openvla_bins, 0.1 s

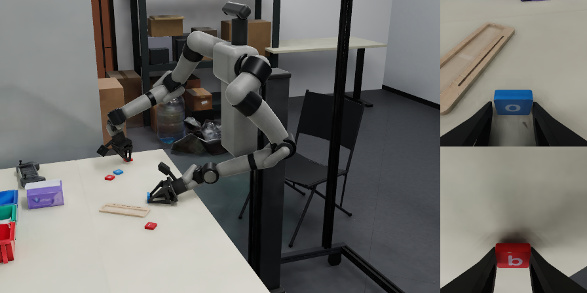R -413 51 2227, 23 83 50, -62 -27 74, 30. L -252 191 1852, -92 40 0, -15 -34 93, 39. Base. Camera 830, 0 -94 -34

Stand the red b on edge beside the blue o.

125 117 129 129 127 131 0 128 128 128 128 128 129 108 128 128 128
